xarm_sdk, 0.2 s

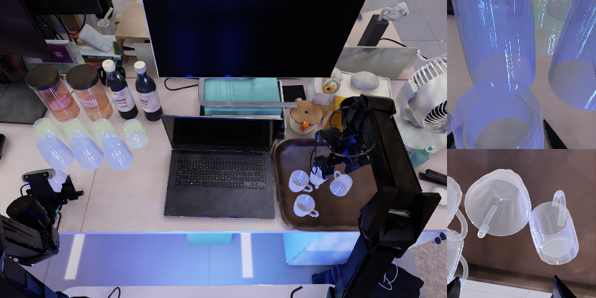R 352 -361 113, -15 -3 -99, 27 -96 -1, 65. L 369 434 31, 92 15 -37, 17 -99 1, 51. Camera -4 -29 847, 51 -3 -86, -1 -100 2
right.set_servo_cartesian([352.1, -361.5, 113.2, -179.3, 9.0, 15.7])
right.set_gripper_position(632)
left.set_servo_cartesian([368.8, 434.0, 31.5, 178.7, -68.3, 10.9])
left.set_gripper_position(495)

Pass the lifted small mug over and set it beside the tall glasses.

right.set_servo_cartesian([355.0, -375.8, 106.3, -179.1, 9.7, 19.2])
right.set_gripper_position(636)
left.set_servo_cartesian([369.0, 435.3, 23.5, 178.7, -69.0, 11.1])
left.set_gripper_position(142)
